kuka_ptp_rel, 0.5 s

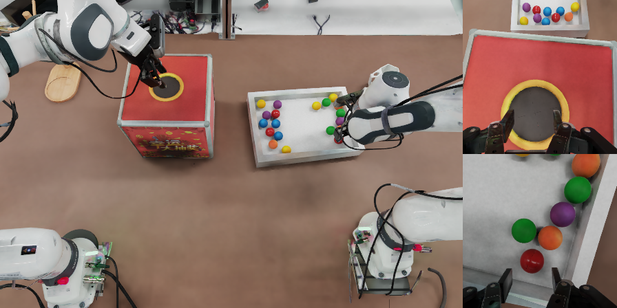R joints 0 -7 9 -164 2 157 -9, 354 -471 81, -1 0 -100, 29 -96 0, 51. L joints -1 0 -30 -115 -20 125 69, 485 176 329, 1 -34 -94, -100 -2 0, 51. Camera -73 23 1027, 38 -5 -92, -9 -100 2

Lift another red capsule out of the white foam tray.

R: PTP_REL {A1 -0.13, A2 2.92, A3 -0.24, A4 0.10, A5 -0.90, A6 2.94, A7 0.79}
R: GRIP(50.5)
L: PTP_REL {A1 -0.02, A2 -0.03, A3 0.00, A4 0.01, A5 0.00, A6 0.00, A7 -0.05}
L: GRIP(51.8)
